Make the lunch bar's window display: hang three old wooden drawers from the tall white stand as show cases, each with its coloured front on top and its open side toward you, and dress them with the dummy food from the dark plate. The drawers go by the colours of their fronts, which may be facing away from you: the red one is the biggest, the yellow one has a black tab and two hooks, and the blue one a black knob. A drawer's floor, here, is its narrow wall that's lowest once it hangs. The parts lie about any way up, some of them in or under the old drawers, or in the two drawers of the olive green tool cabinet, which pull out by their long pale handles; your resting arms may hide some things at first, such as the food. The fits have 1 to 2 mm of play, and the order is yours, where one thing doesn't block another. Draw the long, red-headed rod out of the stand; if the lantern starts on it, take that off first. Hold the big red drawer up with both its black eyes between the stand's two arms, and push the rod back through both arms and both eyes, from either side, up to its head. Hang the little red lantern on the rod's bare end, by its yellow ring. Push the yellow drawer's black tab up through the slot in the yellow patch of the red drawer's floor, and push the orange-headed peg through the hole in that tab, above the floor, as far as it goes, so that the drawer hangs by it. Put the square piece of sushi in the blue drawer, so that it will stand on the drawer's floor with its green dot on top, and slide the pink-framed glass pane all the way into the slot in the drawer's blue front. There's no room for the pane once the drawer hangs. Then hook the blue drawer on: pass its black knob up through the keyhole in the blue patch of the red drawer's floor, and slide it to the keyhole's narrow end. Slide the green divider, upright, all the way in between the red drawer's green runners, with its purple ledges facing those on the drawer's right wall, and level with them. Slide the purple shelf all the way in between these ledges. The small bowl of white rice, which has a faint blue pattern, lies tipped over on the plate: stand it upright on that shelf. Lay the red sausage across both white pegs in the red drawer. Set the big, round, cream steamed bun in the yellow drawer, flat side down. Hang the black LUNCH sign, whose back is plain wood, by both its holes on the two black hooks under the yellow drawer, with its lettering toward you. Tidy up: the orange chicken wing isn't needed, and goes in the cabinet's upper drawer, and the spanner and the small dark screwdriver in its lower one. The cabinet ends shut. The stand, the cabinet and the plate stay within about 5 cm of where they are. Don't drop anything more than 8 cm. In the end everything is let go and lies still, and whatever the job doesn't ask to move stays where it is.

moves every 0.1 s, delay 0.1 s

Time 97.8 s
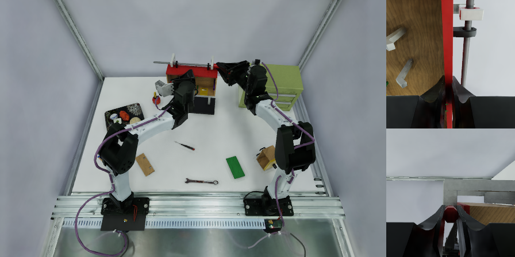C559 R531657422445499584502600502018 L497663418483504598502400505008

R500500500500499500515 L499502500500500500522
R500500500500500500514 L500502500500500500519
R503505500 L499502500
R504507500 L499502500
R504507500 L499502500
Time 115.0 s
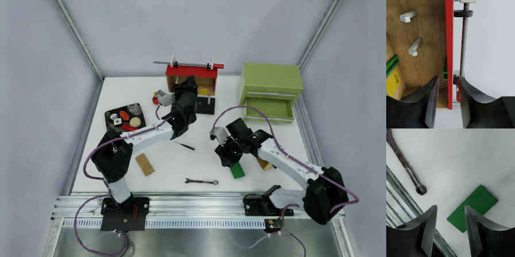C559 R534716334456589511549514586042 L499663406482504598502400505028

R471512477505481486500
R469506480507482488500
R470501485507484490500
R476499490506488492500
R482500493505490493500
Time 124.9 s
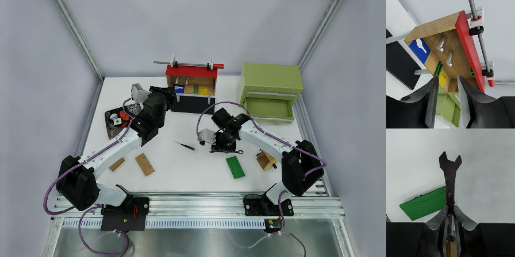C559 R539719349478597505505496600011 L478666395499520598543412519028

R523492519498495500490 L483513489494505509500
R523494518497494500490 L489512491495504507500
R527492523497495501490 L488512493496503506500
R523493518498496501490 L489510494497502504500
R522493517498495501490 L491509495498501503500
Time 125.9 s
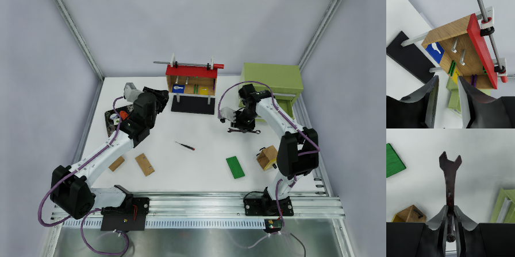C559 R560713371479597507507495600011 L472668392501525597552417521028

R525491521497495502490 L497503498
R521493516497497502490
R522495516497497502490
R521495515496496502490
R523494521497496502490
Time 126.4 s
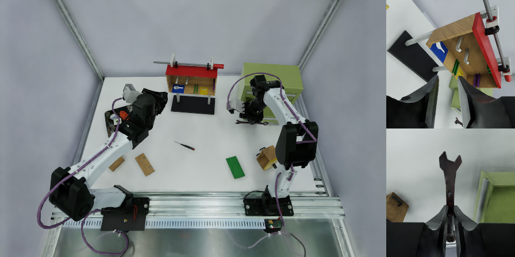C559 R569710381479597507507495600011 L472669391501526597553418522028

R518496515497496502490
R521499514497497502490
R521501514496496502490
R525501521496497502490
R518502515497497502490
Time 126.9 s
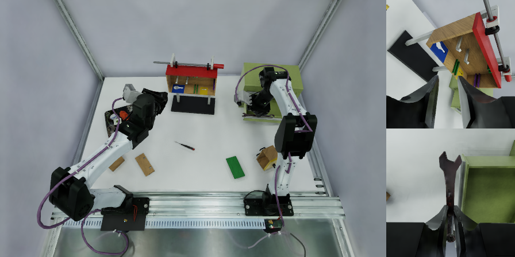C559 R578709392478597506506495600011 L472669391501526596553418522028

R519505511496498502490
R514504506496497502490
R513502511497497502490
R512504511498497503490
R511504506497498503490
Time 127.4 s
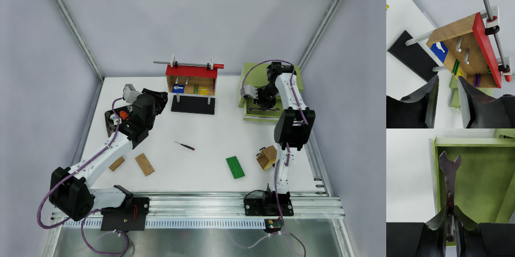C559 R586711401479597507506494600011 L472669391501526596553418522028

R507503499496498503490
R503501499497498503490
R501500499497498503490
R501500500498498503490
R502501500498499502490
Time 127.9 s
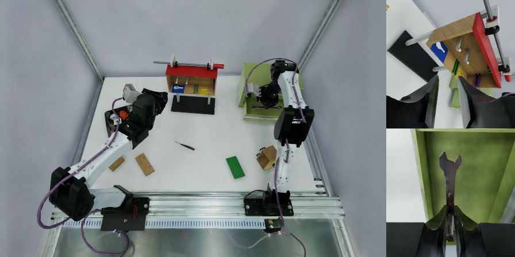C559 R590712405478597507505494600011 L472669391501526596553418522028

R502501499498499502490
R502501500498499502490
R501500499498499502490
R500500496498499502490
R499500493497499502490
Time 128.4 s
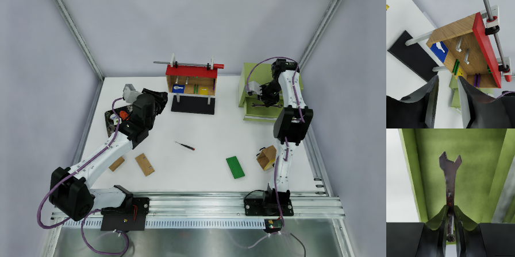C559 R592713408479597508506493600011 L472669391501526596553418522028

R498500493497499502490
R498500493497499502490
R498499493497499502490
R498499495498499502490
R498500496
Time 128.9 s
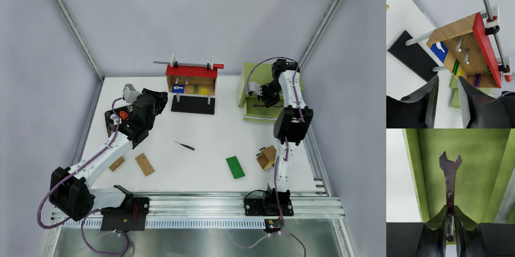C559 R592713407478597507505495600011 L472669391501526596553418522028

R498501498
hold
hold
hold
hold
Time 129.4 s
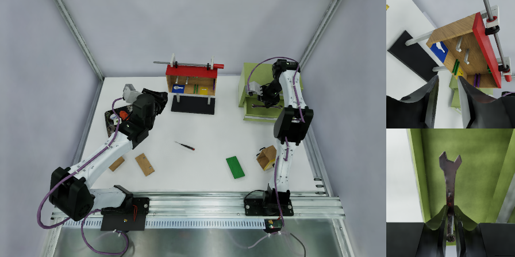C559 R591713406477597506505495600011 L472669391501526596553418522028

hold
R499508502501500500490
R499516505502500500490
R498525504
R499522506504500499490
R499516508506500499490
R500503510507500499490
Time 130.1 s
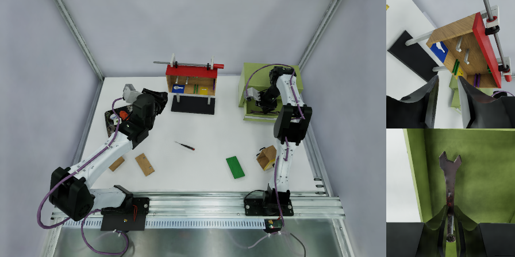C559 R591724404476597500505502600011 L472669391501526596553418522028

R500496510508500499490
R500494508507500499490
R499496504505500499490
R499493503505500499490
R499495502504500499490
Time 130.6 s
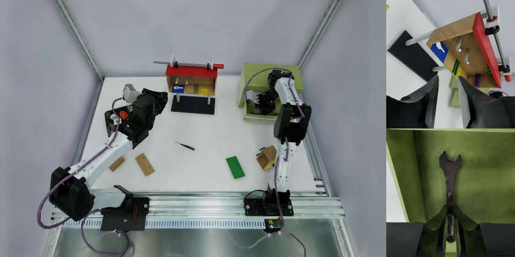C559 R591728405476597502505499600011 L472669391501526596553418522028

R499498501504500499490
R499499501503500499490
R499501500
R499502500
R499502500
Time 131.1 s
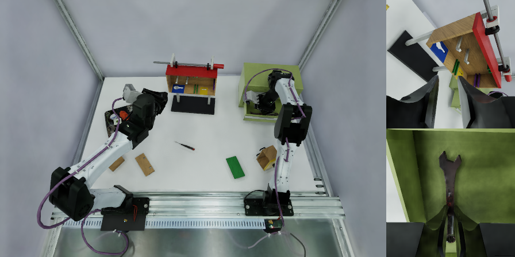C559 R591728405476597504505498600011 L472669391501526596553418522028

R499502500
R500502500
R500502500
R500502500500500500514
R500502500500500500511
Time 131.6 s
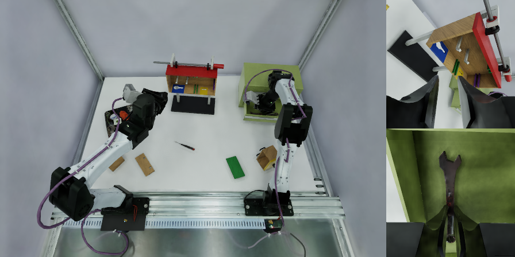C559 R591728405476597505505496600011 L472669391501526596553418522028

R500502500499500500510
hold
hold
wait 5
R502498500 L502506497496500500500
R503496498 L504513494492501499500
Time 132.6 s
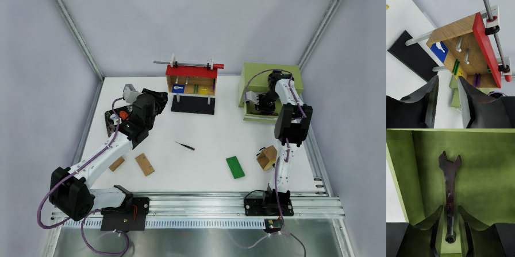C559 R591729405476597505505497600021 L472669391501526596553418522028

R504488496499500500500 L506524490484501498500
R505481494 L508532487478502497500
R508469494 L510535485474502496505
R510460493 L510534485472502495505
R512461496 L511534483471502495506
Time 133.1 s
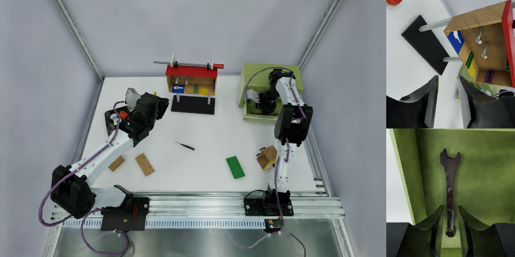C559 R592724405476597504505497600021 L473678388502544590550422537031

R511467497500500500500 L511535482470502495500
R507483494 L510536481470502495500
R503495490496500500500 L509536481470502495500
R501499491497499500500 L508535480470502494505
R501498494 L509533480470501494505
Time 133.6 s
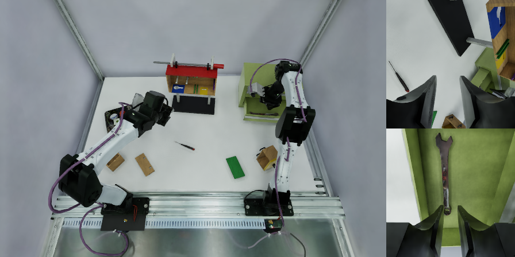C559 R594715406476597506505495600021 L477692383508571570547435560035

R501498496 L509531480471501494506
R501497496 L510530480471502494500
R501498496 L510530479470502494500
R501497496 L510530479470502494500
R501498497 L511529478470502494500
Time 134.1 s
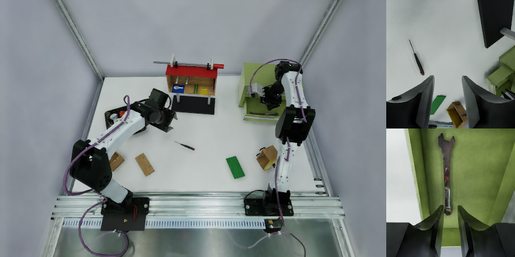C559 R594715406476597505505496600021 L479706379514589543544455578041

R502497497 L511529477470502494500
R502496498 L510527478471502494500
R502495499 L509523480473501494500
R501494501 L507516482477501495500
R500493501 L506511484480501496500
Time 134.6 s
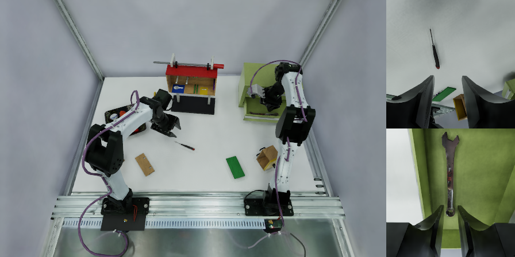C559 R595716405476597504505497600021 L483719373520597513543479588041

R500493501 L505508486483501496500
R500494501 L504506488485501497500
R500496501 L503506488486501498500
L503505489487501498500
L502501490490501498500
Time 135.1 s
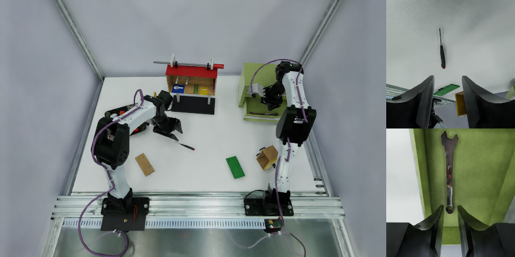C559 R595714405477597505505496600021 L485724371523597499543491590041

L501502491491501499500
L500502493491501499500
L500503493491501500500
L500502493492501500500
L499498493493501500500
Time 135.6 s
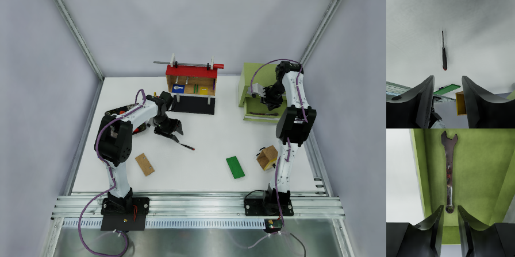C559 R595714405477597505505496600021 L485727371524597494542495590041

L500495493494501499500
L500495493495501499500
L500496493495501499500
L499497494495501500500
L499498495496501500500
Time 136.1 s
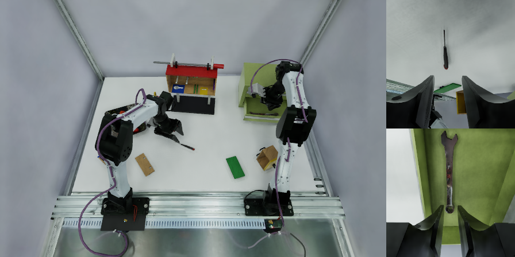C559 R595714405477597505505496600021 L485727370525596491543497590041

L499500496
L499501496
L499500498
hold
hold
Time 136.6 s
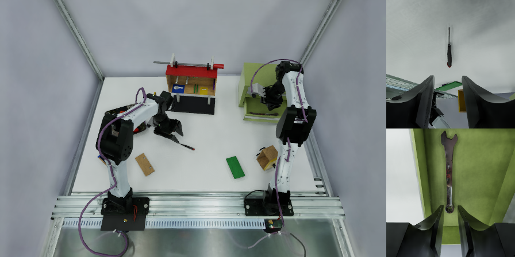C559 R595714405477597505505496600021 L485726369525596488543500590041

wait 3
L503506501501500499500
L507510501501501498500
L510521500
L512531497499502497500
L511536494
L511533494
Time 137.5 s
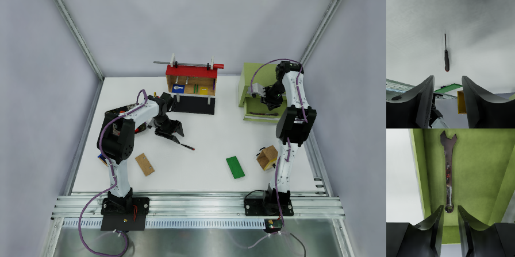C559 R595714405477597506505495600021 L486731370526596488543499590041

L511524495500501499500
L511518495
L510515495
L508514494
L507513494
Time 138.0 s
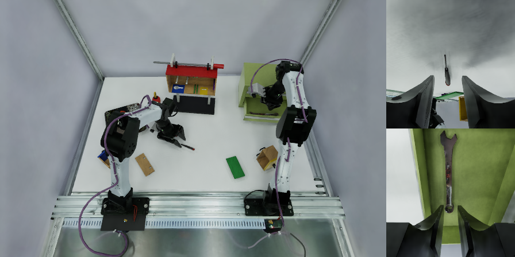C559 R595714405477597506505495600021 L488738369527595488544499590041

L506511494
L506509493
L505507493
L505507493
L505506493
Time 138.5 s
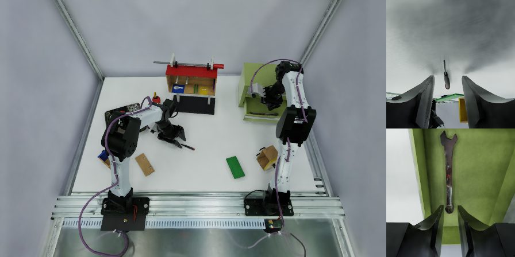C559 R595714405477597505505496600021 L488739369527595488544498590041

L505506493498500501460
L505505494498500501460
L503504497499500500472
L500502499
L499502500
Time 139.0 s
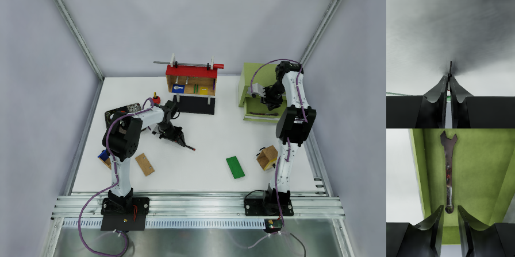C559 R595714405477597505505496600021 L490740367528595487545500590005

L498502500
L497499499499500502496
L497496497
L497487497
L497478497
L497473497
L499468501
L501466506503500500496
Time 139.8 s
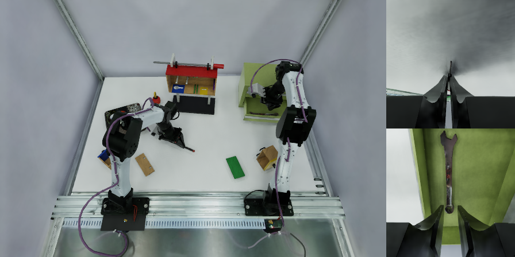C559 R595714405477597505505496600021 L489740365526595483544504590005

L501465507504500499496
L501465507505500499496
L502463507506500498496
L502465508507500498496
L502469508507500498496
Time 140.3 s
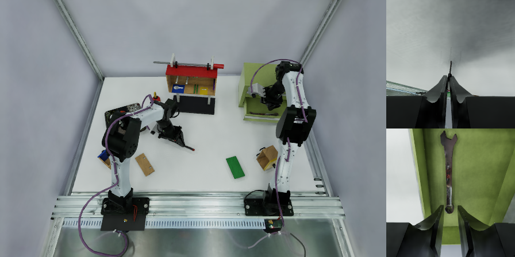C559 R595714405477597505505496600021 L489736365525595481544506590005

L502473508506500498496
L502476508505501499496
L502476508505501499496
L502477508506501499496
L501481506505501499496
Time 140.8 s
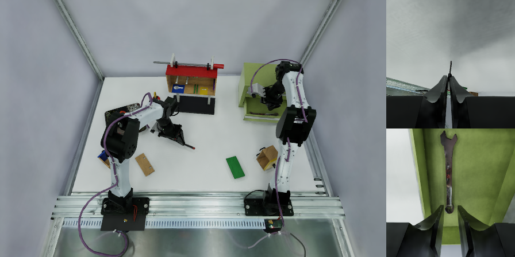C559 R595714405477597505505496600021 L489733366526595483544504590005

L499487503504501499496
L500493502
hold
L499502500
L500502501
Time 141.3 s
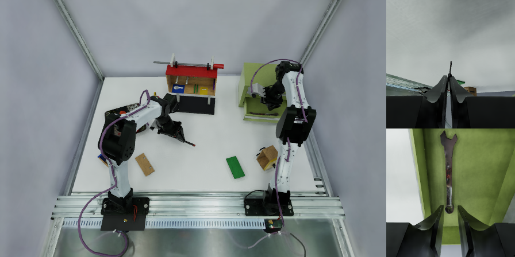C559 R595714405477597505505496600021 L489728367527595486544500590005

L500502501
hold
hold
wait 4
R495496497500502498505 L503497499501501498496
R490492494501504497505 L506492497502503496496
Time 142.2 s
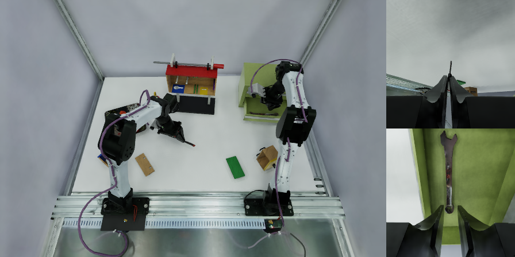C559 R595714405477597505505496600022 L489728367527595486545500589005

R478481483502508493518 L512480492505507492496
R465468472504511491515 L519468487508510488496
R458457472508511491513 L523460483510512485496
R458452474511511493500 L523460481509512484496
R465461477511512495500 L520466480507511485496
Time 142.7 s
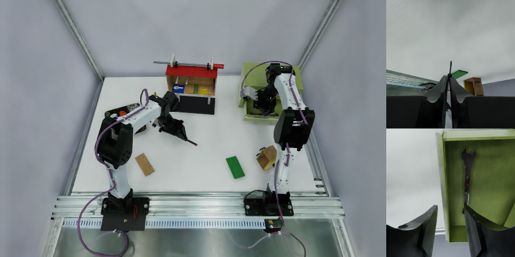C559 R585709396484599504510497599041 L494720366533594492552489585005

R480479484507511496500 L514480482503508489496
R479487484506511498500 L514482482503508490496
R475489483507510500500 L515479482503509489496
R467486477508510502500 L517474481505510487496
R472482483510508502500 L514477483504509489496
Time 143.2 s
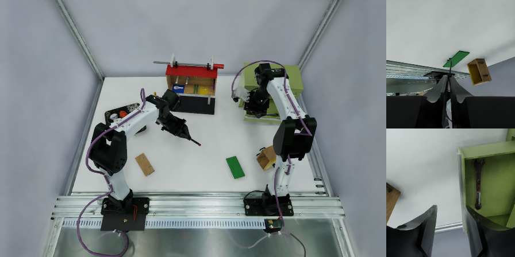C559 R574703387488599510519492598042 L499711362542591496558476578005

R471480484512509503500 L514477484504509489496
R472484483511510504500 L514479484504509489496
R467489477510511505500 L516477483504509488496
R471489483509509505500 L514479486504507489496
R471488484510510505500 L511482488503506491496
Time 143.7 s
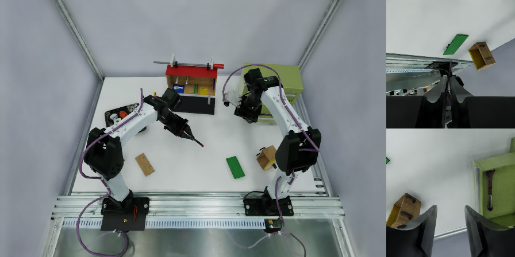C559 R562698378486597518526486595042 L503703358550587498562466571005

R472487484510511505500 L509487490502505492496
R467489478510512505500 L508490491501504493496
R472490483509509505500 L508491492501504494496
R472488483510510505500 L507492493501503494496
R473488484511512506500 L506493493501503495496
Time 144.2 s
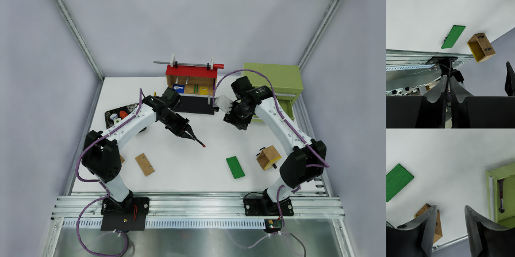C559 R550694368483595526533481592042 L505700356553585498563461567005

R468490479511513505500 L505494494500502495496
R474491484510510505500 L505494494500502495496
R474489486511511506500 L505495494500502495496
R475489486511513506500 L504496495500502496496
R469489482511513507500 L502499496
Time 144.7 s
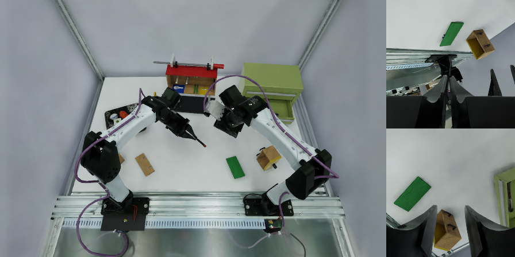C559 R540691360482592534541476588042 L505698356556583499563459566005

R473490485510510506500 L501501498
R474489486510511507500 L500502499
R475489486511513507500
R469488482512513508500
R473489485511511508500
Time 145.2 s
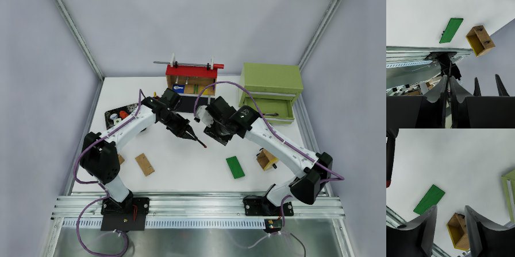C559 R529689351482589541548472583042 L506698355557582498563458566005

R476488488510511508500
R479487493510511508500
R478486492510510508500
R476486492510508508500
R479486496509508508500
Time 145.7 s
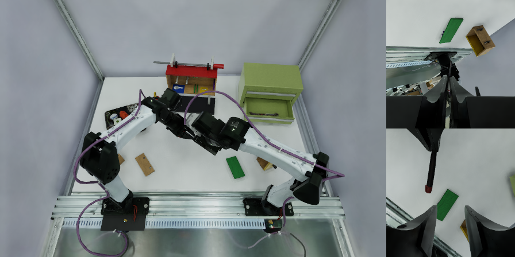C559 R520688342481586547553469579042 L506698355557582498563458566005

R484488501508507506500
R486490502507506505500
R487491502506504504500
R487492501506503504500
R488492500506503504500
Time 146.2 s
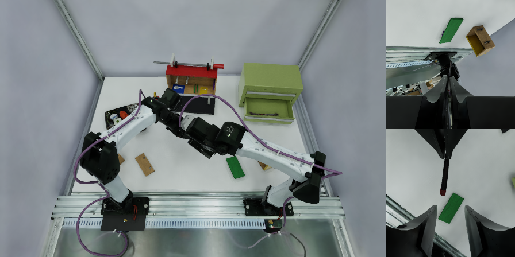C559 R516686339480584551557468576042 L506698355557582498563458566005

R488492500505502504500
R488492500505502504500
R490492503505502504500
R493493504505503504500
R495493505505503503500
